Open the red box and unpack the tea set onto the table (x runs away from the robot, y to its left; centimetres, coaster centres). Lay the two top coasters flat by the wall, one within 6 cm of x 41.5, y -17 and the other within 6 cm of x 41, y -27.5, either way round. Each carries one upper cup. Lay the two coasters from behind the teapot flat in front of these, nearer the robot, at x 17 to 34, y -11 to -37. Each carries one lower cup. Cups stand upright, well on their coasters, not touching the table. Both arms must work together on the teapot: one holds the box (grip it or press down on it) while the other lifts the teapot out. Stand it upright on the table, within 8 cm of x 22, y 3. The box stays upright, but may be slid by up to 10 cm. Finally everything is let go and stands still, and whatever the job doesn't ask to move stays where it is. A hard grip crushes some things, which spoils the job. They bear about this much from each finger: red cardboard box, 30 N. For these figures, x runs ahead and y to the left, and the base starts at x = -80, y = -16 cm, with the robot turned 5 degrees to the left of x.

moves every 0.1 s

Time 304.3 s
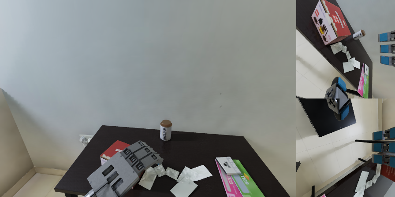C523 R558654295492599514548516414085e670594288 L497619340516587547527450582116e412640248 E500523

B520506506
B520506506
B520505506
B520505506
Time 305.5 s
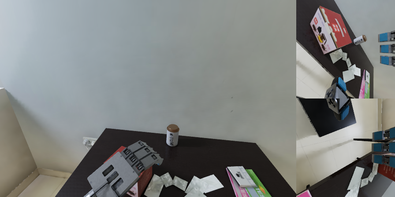C523 R552658294492599514547516413085e664599287 L491623339516587547527450582116e406645247 E500523

B520506506
B520506505
B520506506
B520505506
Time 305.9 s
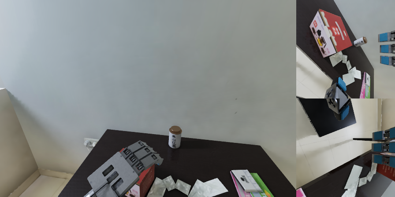C523 R554655296492599514547516413085e667596288 L494621342517587547527450582116e409642250 E500523

B520505506
B520505506
B520506506
B520506506
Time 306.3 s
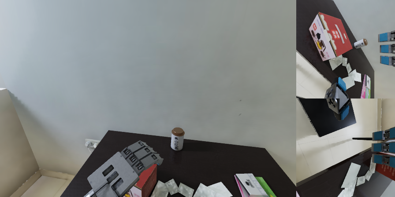C523 R550651290492599514547516413085e662592282 L489616335517587547527450582116e404638243 E500523

B520506505
B520506505
B520505506
B520505506
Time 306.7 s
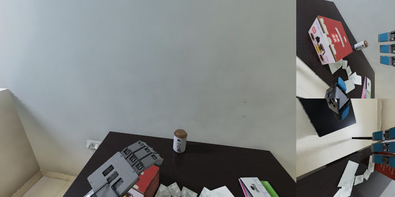C522 R553653291492599514546516412085e665594281 L493618337517587547529450582116e406640247 E500523

B519505506
B519505506
B519506506
B520506506
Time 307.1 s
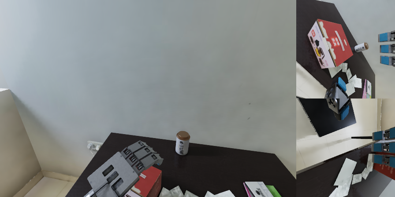C522 R552651292492599514547516413085e664592284 L492616337516587547527450582116e406638245 E500523

B520506506
B520506506
B520505505
B520505506
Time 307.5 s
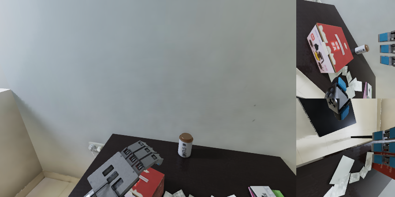C523 R556654292492599514547516413085e668595285 L495619337516587547527450582116e410641245 E500523

B520505506
B520505506
B520506506
B520506506
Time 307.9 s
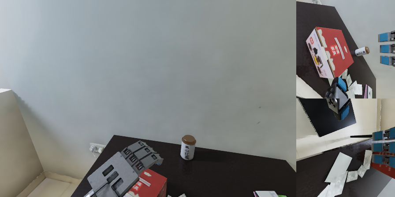C522 R555654290492599514547516413085e667594282 L494619335517587547527450582116e409640243 E500523

B520506505
B520506505
B520505506
B520505506
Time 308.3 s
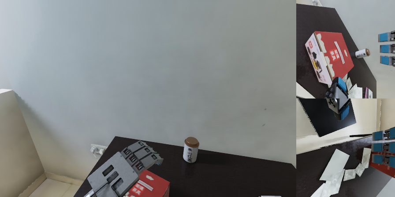C523 R554653291492599514547516413085e666594282 L494618336517587547528450582116e408640245 E500523

B520505506
B520505506
B520506506
B520506506
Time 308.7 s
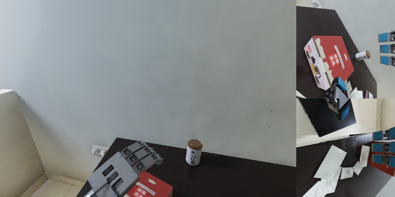C523 R554655293492599514548516414085e666596286 L493620338516587547527450582116e409642245 E500523

B520506505
B520506506
B520505506
B520505506
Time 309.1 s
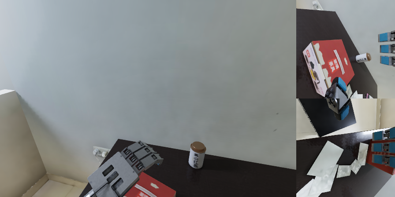C523 R553655292492599514547516413085e665596284 L493620338517587547528450582116e407641246 E500523

B520505506
B520505505
B520506505
B520506506
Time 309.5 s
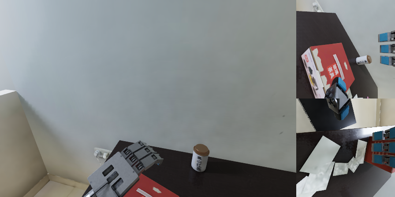C523 R553654290492599514547516413085e666595283 L493619335516587547527450582116e408641243 E500523

B520506506
B515504504
B510503503
B506502502
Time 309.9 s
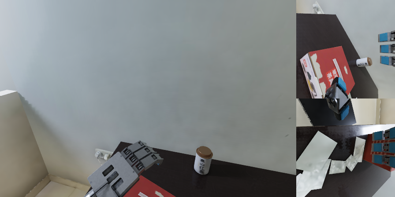C523 R556657294492599514548516414085e669598287 L496622338516587547527450582116e411644246 E500523

hold
hold
hold
hold
E460647
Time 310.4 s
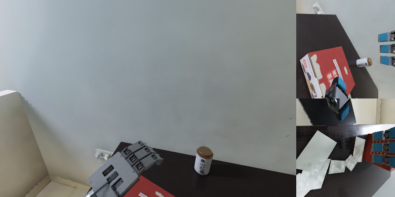C523 R557657293492599514548516414085e669598287 L496622338516587547527450582116e411644246 E499526

E460647
E486601
E499530
hold
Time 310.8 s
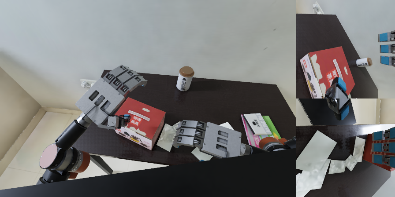C552 R547648295490599513558516420085e659589302 L481613332510587549516450585116e408635229 E492552

hold
R490511512
R480522524
R478521524500500499500
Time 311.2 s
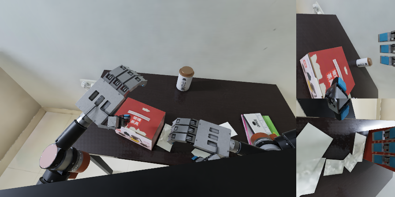C552 R541655301491599512558515420086e653592305 L481613332510587549516450585116e408635229 E492552

R478519521
R480513517
R483509513500499500500
R491504517500494500500
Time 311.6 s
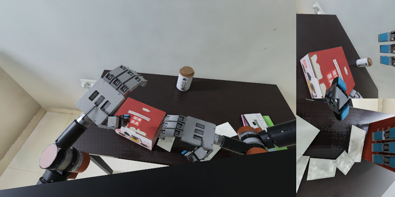C552 R534660309491599511560514421085e645594309 L481613332510587549516450585116e408635229 E492552

R497499523501490500500
R499499527502490500500
R498499526502490500500
R497499526502490500500
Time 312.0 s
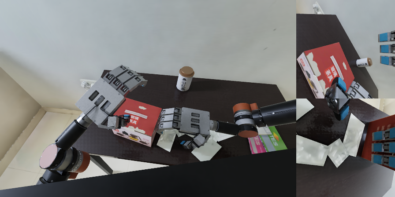C552 R533660319489599510571515432085e638584317 L481613332510587549516450585116e408635229 E492552

R497499526501490500500
R496500525501490499500
R494499525502490500500
R493499524502489500500
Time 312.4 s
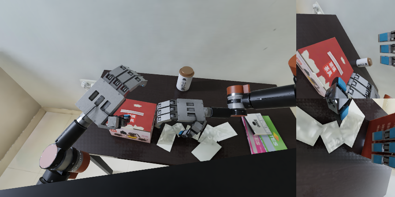C552 R531660330487599508581515444085e627579321 L481613332510587549516450585116e408635229 E492552

R492500523501489500500
R491500522501490500500
R491501523501490500500
R502497513501494500500
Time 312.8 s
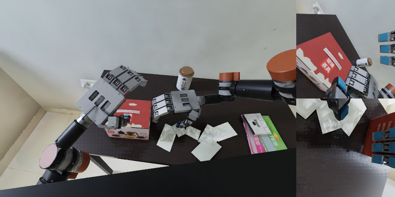C552 R529660339486599506589515457085e614580323 L481613332510587549516450585116e408635229 E492552

R513495503
R518493501
R519493501
R513487499501503495500
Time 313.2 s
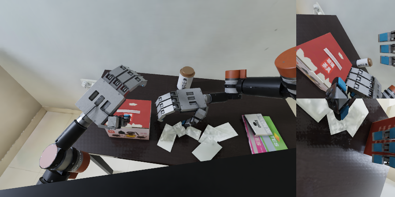C552 R536657339488599507589514456086e620575323 L481613332510587549516450585116e408635229 E492552

R506482497502505491500
R508472494503504489500
R510466492505504488500
R511462491508504489500
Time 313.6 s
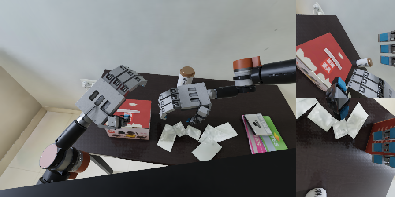C552 R539645336506599514587502450086e627553323 L481613332510587549516450585116e408635229 E492552

R512461488508503490500
R512464489507502492500
R510468491507502493500
R505483495503501496500
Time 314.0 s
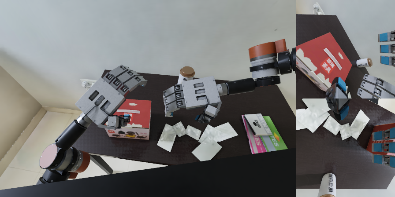C552 R544631331519596523585496447086e632533317 L481613332510587549516450585116e408635229 E492552

R501496499
hold
hold
hold
L496518500500505501500
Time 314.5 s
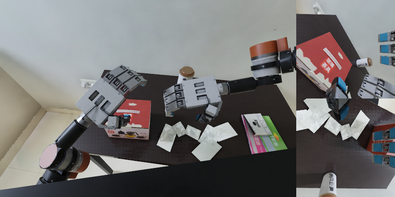C552 R544631331519595523585496447086e632532316 L481613332510587549516450585116e408635229 E492552

L491536501500510501500
L492535502500506500500
L496529501
L499520499e498501497
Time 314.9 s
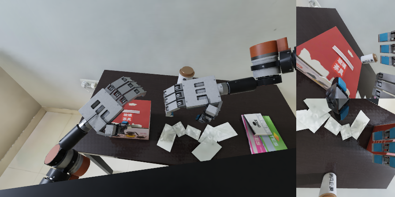C552 R544631331519595523585496447086e632532316 L478628332514586549524449583117e407636228 E492552

L500513500e494501500
L500506495
L500502492
L500503491
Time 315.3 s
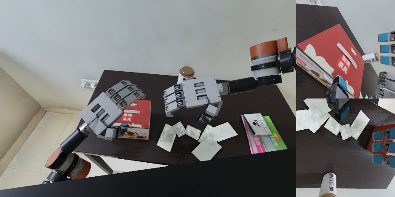C552 R544631331519595523585496447086e632532316 L478631330514586548524450583116e405636226 E492552

L499505490
L499507490
L500508490e494501492
L500504494e494501497
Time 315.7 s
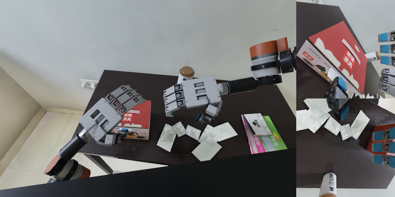C552 R544631331519595523585496447086e632532316 L478634326514586548524450583116e404636222 E492552

L501501498
hold
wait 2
L491494498500501500500
L482490496499502500500
